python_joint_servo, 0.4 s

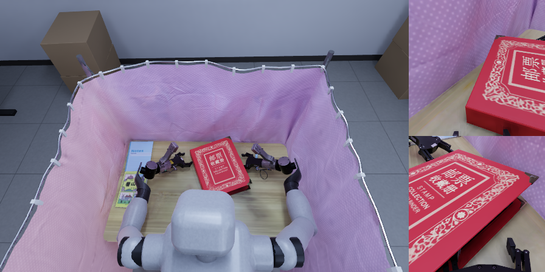R joints 31 33 -28 -53 18 -1 61, 540 -185 39, 38 80 -46, 90 -43 -1, 71. L joints -22 23 18 -68 -6 16 -45, 561 133 27, 55 -67 -50, -77 -64 0, 71. Camera -123 -12 1240, 57 3 -82, 1 -100 -3
right.servo_j([0.544, 0.572, -0.482, -0.926, 0.309, -0.025, 1.069])
right.gripper.move(0.071)
left.servo_j([-0.377, 0.396, 0.308, -1.183, -0.108, 0.287, -0.790])
left.gripper.move(0.071)

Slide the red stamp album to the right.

right.servo_j([0.535, 0.610, -0.521, -0.954, 0.356, -0.027, 1.049])
left.servo_j([-0.412, 0.355, 0.328, -1.156, -0.090, 0.301, -0.765])
